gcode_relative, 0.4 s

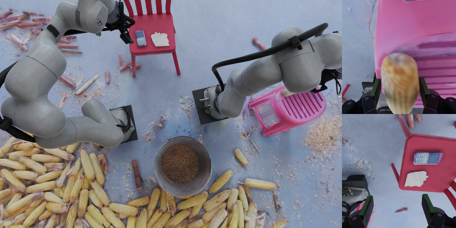R -401 -111 510, 0 26 -97, -100 0 0, 84. L 15 774 328, 6 -36 -93, 99 14 0, 69. Camera 220 -47 1388, -20 5 -98, 23 97 0

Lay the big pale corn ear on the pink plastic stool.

T1 G91 G1 X0.0 Y0.0 Z0.0 A0.0 B0.0 C0.0 S83.8
T2 G91 G1 X11.3 Y-4.1 Z61.3 A0.4 B0.1 C-0.4 S76.5
